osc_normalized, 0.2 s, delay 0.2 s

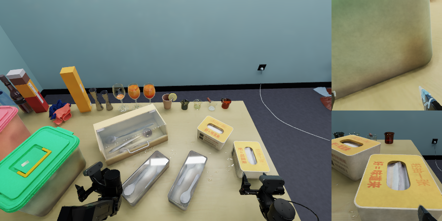R 245 -304 127, 99 -2 -12, -4 -99 -10, 88. L 282 449 87, 44 87 -21, 78 -49 -39, 88. Camera -65 76 859, 71 -1 -71, -4 -100 -2

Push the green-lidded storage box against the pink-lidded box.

[0.000, 0.000, 0.000, 0.000, 0.000, 0.000, -1.00, 0.007, 0.036, -0.022, 0.035, 0.028, 0.061, -1.00]
